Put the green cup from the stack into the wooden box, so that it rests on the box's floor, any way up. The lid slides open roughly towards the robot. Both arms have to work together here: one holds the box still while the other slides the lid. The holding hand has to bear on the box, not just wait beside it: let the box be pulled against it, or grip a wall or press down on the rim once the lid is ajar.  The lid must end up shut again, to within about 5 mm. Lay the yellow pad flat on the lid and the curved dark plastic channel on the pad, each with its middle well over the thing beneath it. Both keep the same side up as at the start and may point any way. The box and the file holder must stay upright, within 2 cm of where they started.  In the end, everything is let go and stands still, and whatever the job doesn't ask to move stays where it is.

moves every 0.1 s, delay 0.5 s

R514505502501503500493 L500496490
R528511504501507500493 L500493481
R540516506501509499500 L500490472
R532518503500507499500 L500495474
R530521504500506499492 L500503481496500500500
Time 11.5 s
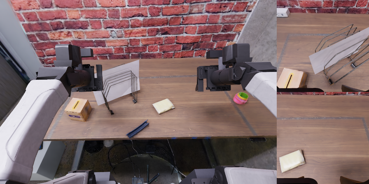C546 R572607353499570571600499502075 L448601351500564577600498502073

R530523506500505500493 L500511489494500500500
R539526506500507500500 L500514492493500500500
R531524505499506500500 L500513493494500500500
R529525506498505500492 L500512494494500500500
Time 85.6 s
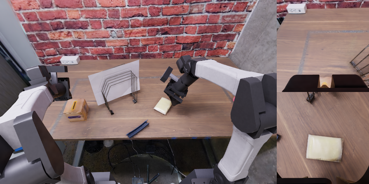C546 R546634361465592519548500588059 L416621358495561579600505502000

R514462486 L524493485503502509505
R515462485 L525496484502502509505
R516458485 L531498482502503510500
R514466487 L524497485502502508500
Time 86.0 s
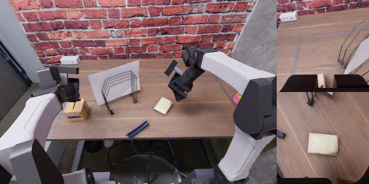C546 R550624360465592519549500587059 L428617355498557582599512494003

R509482488 L521499486502501509500
R505496488497498499500 L523503486502501510500
R504500492498498499500 L531505485502503511500
R503499496 L523503488502502509500
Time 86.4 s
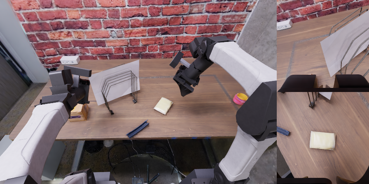C546 R554611358465591521549499587059 L440614352502553585597520486005

R503499498 L519501491504500510506
R503499499 L520502493505500510506
R502499499 L528505492505502511500
R502499499 L520503494504501509500
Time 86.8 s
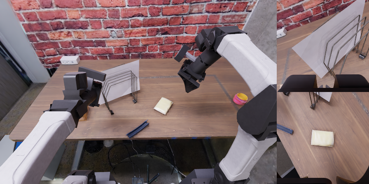C546 R555607355465592520549500587059 L453614348505551586593528477005

R501499499 L518504498505500510500
R501499498 L521507500505501511500
R501499498 L529512500505503512500
L521510499504503510500
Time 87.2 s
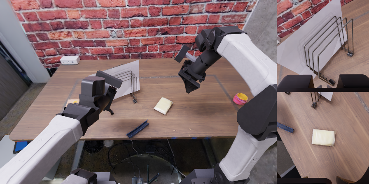C546 R556607355465592519548500588059 L465616345509550586588536470010

L519509501505502510506
L522507502506503511506
L530510503507505512505
L523509502505504510500
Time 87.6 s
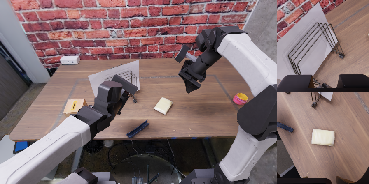C546 R556607355465592520548499588059 L476617344512548587582545464010

L521507503506503510500
L523507504507504511500
L528508504507506512500
L533509504508509513506
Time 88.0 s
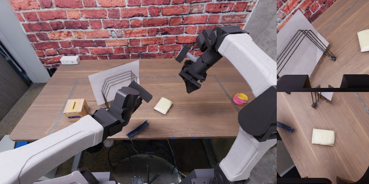C546 R556607355465592520548499588059 L487621344515548587573554458016

L534505507509510514506
L526499509509508510500
L527499510510509511500
L528498512511511512500
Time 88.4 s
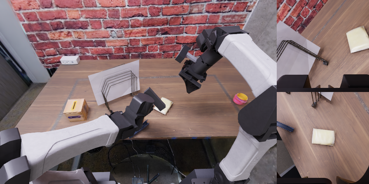C546 R556607355465592520548499588059 L497627343517548586562563453016

L531502513512513515505
L530505512511515517505
L524505513512516518506
L521503514512517518500
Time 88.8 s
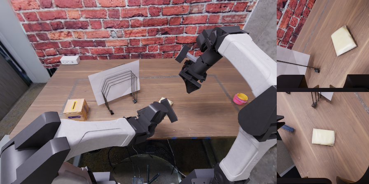C546 R556607355465592520548499588059 L506633343521547585545573448021

L520504514512518517500
L519507513511519518500
L518512514510518519505
L517516514509518519505
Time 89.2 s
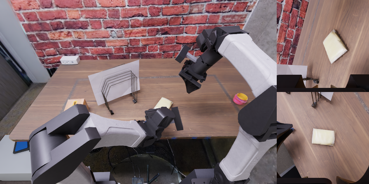C546 R556607355465592520548499588059 L514639345526546585523583448026

L512511511507513513500
L509508514505508507500
L508503516505504502500
L507505517504502500500
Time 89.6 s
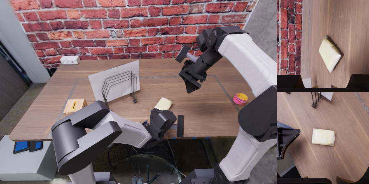C546 R556607355465592520548499588059 L521643349533544583498589454029

L506505515503501499500
L504502512
L504500510503500498500
L503500509503500498500
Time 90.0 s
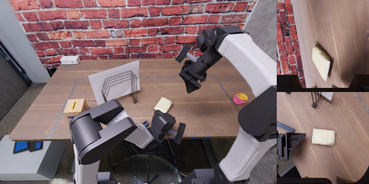C546 R556607355465592520548499588059 L524649351537546581482589458031

L502502509
L501504508
L501504509
L500502508
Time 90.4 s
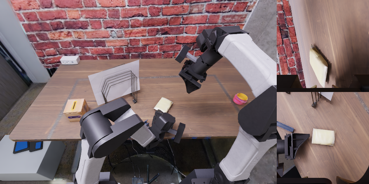C546 R556607355465592520548499588059 L525652354538545581480589459031

L499502506
L497502505
L497502504
L496502504
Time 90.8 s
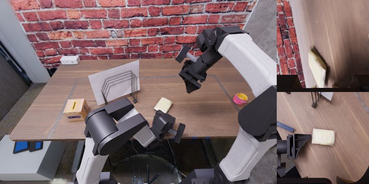C546 R556607355465592520548499588059 L526654355539544581481590460031

L496502504
L497502504
L497502503
L498502501
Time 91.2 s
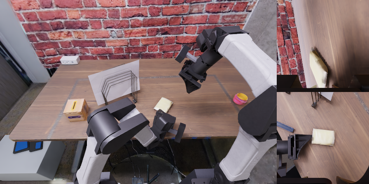C546 R556607355465592520548499588059 L527654355539543581482590461031

L499502500
L499502499
L499502499
L499502499
L499502499
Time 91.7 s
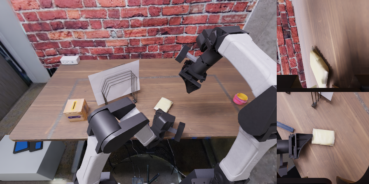C546 R556607355465592520548499588059 L526654356539542582482591462031

L499502499
L499502499
L499502499
L499502499
L501502504499501501500
L504503509499503501500
L504503508499503501500
L504503509499503501500
L505503507499503501500
L505503506
L505503506
L505503506
L505503506
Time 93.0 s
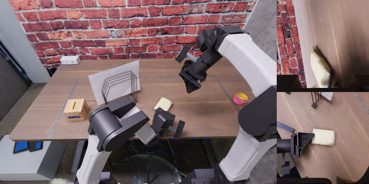C546 R556607355465592520548499588059 L526654359539542582483591462031

L505503507
L504503507
L503503505
L502503502
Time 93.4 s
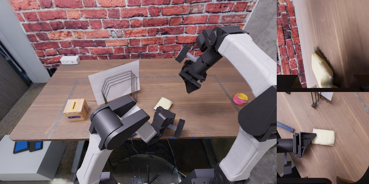C546 R556607355465592520548499588059 L528654361540542582483591462031

L501503500
L501503500
L501503500
L501503500
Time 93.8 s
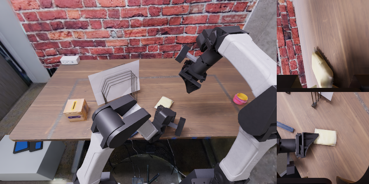C546 R556607355465592520548499588059 L529654363540542582482591462031

L501503500
L501503500
L500503499
L500502499
L500502499
L500503499
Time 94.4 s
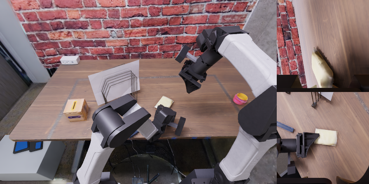C546 R556607355465592520548499588059 L529654364540542581482591462031

L500502499
L500502499
L500502499500500500492
L500502499500500501492
L500501499500500500483
L500497500501499499487
L499497500501499500487
L499498500501499500490
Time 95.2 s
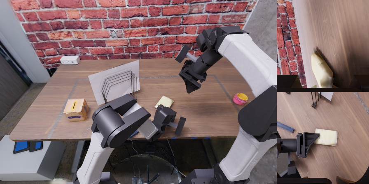C546 R556607355465592520548499588059 L529654364540543581481590462028

L499498500501499500494
L499498500501499500494
L500490499501500500494
L500483499
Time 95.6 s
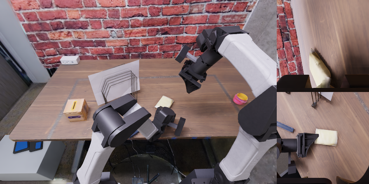C546 R556607355465592520548499588059 L530655364541544580480590461014

L500475499
L499468500
L501461501
L503454502503500496490
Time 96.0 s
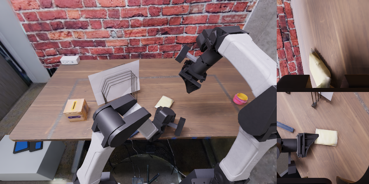C546 R556607355465592520548499588059 L530655364541544580480590461014

L505457504504500495490
L507460505505500493490
L508466506506499493490
L508469506506499493490
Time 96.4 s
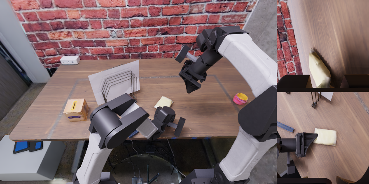C546 R556607355465592520548499588059 L528654362539548579476588458014

L508468507506499493490
L508467507507499492490
L507469507507499492490
L506475505505499494490
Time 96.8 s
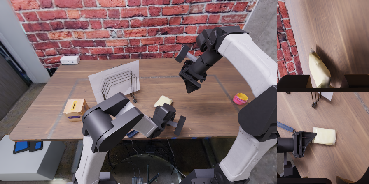C546 R556607355465592520548499588059 L527651362538550578475586457014

L503485504504499496490
L501494503
hold
L498502500
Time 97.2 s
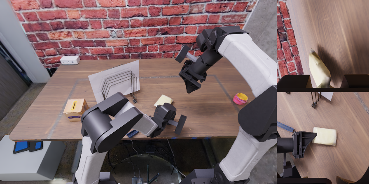C546 R556607355465592520548499588059 L528647362539548579477588458014

L499503499
L499504499
L499504499
L499504499
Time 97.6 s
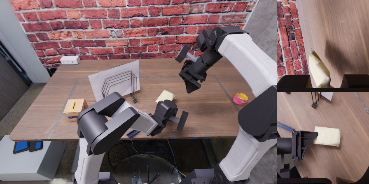C546 R556607355465592520548499588059 L530643364540543581481590461014

L499504499
L499504499
L499504499
L499504499
L488497492
L476490485499498501490
L467482478
L476477484500497499490
L476475485501497499490
L472481483499496500490
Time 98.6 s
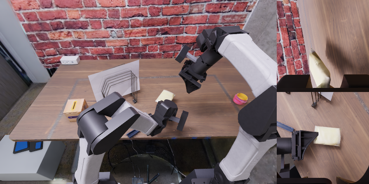C546 R556607355465592520548499588059 L529643364540543581481590462014

L463486477497496502490
L471491481497497503490
L471490482497497502490
L469490481497496503490
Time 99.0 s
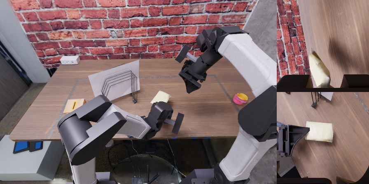C546 R556607355465592520548499588059 L521636358539541582483591463014

L462490476496496503490
L469492482497496503490
L469492482497496503490
L467494481496496504490
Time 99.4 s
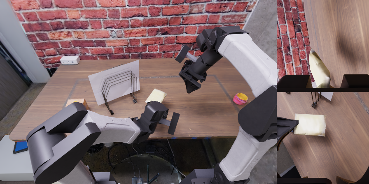C546 R556607355465592520548499588059 L513629353538540584485592463014

L460494476495496505490
L467496481495496505490
L467496481495496505490
L466499480494496506490
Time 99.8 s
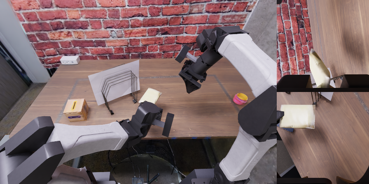C546 R556607355465592520548499588059 L505622347536538585488592464014

L460496476494496506490
L467499480495496505490
L466500480495496505490
L466503479493496507490
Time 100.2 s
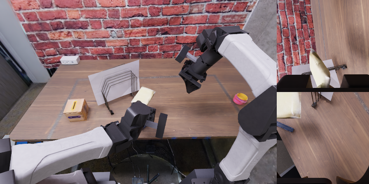C546 R556607355465592520548499588059 L496615342534538586489593464014

L461499476493495507490
L468499480494496506490
L467496481495496505490
L465491481495496505490
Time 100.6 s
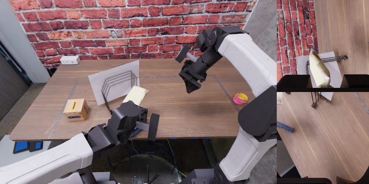C546 R556607355465592520548499588059 L487609336532537587491593464013

L460486479496495504490
L470488483497496503490
L468493486496496504490
L463498487495496505490
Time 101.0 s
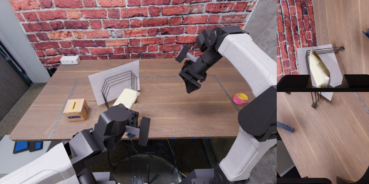C546 R556607355465592520548499588059 L478607330528540587490592461013

L456498487495495505490
L470498488495499504490
L474500492496501503490
L474505498496502503490
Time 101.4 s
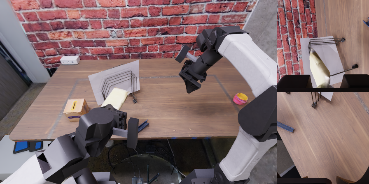C546 R556607355465592520548499588059 L467601326524538590494593463013

L467510501495500504490
L481510501496504503490
L491517507495508503490
L492523513496509502490
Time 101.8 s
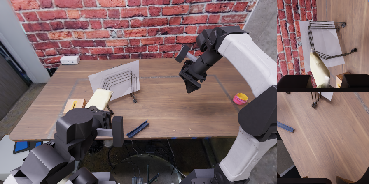C546 R556607355465592520548499588059 L453599323513539591497592461013

L481526517497505501490
L487518516498505501490
L491514521501506500490
L490512524503505501490
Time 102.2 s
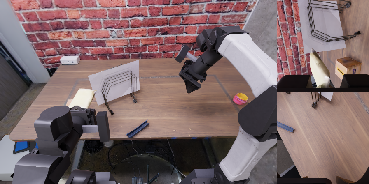C546 R556607355465592520548499588059 L439599323501540592500592460013

L480516527503501501490
L483513521
L482510522504500501490
L479508523505499502490
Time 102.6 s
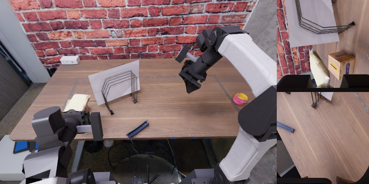C546 R556607355465592520548499588059 L431608326497545589501589455013

L473511526505498502490
L479508521505499502490
L482511520505499502490
L487509518505500502490
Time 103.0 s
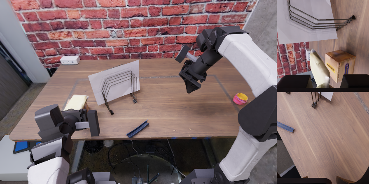C546 R556607355465592520548499588059 L423615332494548588504588453013

L486508519505500502490
L487509516504500502490
L491504511504500502490
L496503509504501502490
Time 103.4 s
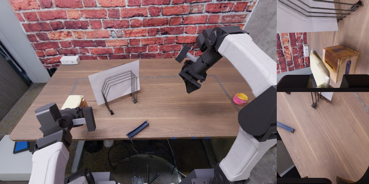C546 R556607355465592520548499588059 L415622337489548587507588453013

L499504507503501501490
L500508506
L500511505
L500511504
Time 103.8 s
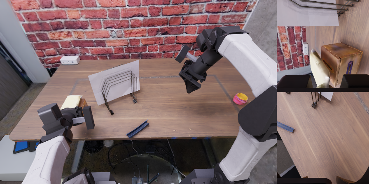C546 R556607355465592520548499588059 L411626342487546588507589454013

L500511504
L500511504
L501509504
L501506503
